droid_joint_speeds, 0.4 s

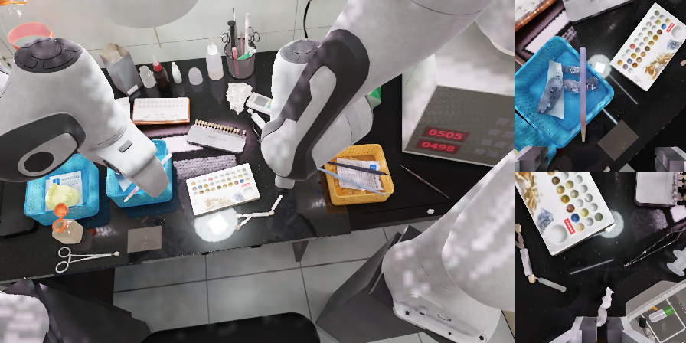R joints -9 6 4 -164 10 167 3, 267 -178 82, -6 1 -100, 95 -31 -6, 7. L joints 7 -13 7 -166 3 153 39, 229 135 164, -1 0 -100, -70 -72 1, 77. Camera -110 -60 728, 48 -6 -88, -14 -99 -1

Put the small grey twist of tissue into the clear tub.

[0.01, -0.01, -0.17, -0.01, -0.01, 0.05, 0.58, 0.99, 0.00, 0.00, 0.00, 0.00, 0.00, 0.00, 0.00, 0.00]
